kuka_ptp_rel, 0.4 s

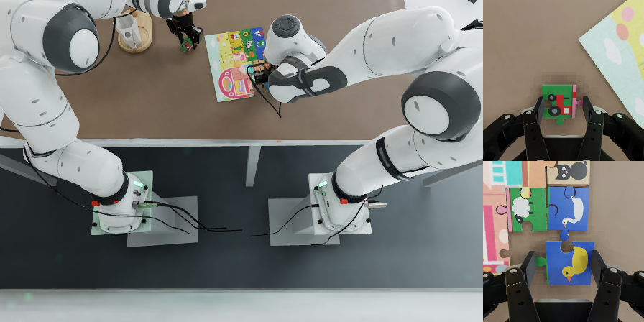R joints 31 -11 4 -153 -14 151 38, 368 -150 34, 20 0 -98, 18 -98 4, 61. L joints -23 16 -4 -115 2 131 1, 551 168 32, 0 0 -100, -45 -89 0, 57. Camera -250 -27 913, 33 -1 -94, 0 -100 1

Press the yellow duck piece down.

R: PTP_REL {A1 -1.07, A2 -0.44, A3 1.02, A4 -0.71, A5 -1.77, A6 1.22, A7 1.76}
R: GRIP(51.3)
L: GRIP(49.1)
